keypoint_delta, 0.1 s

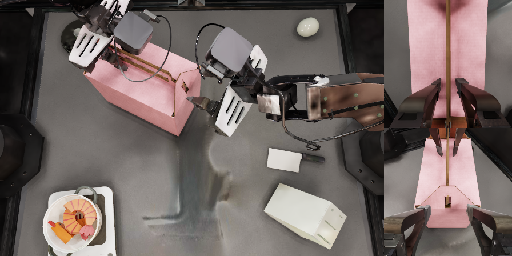R 7 480 198, -69 63 35, 45 -1 89, 49. L -140 517 272, 23 97 -11, -46 0 -89, 21. Camera 698, -1 97 24, 100 1 0

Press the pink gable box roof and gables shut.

R531491483498501496501502504 L502489499498500496502500504
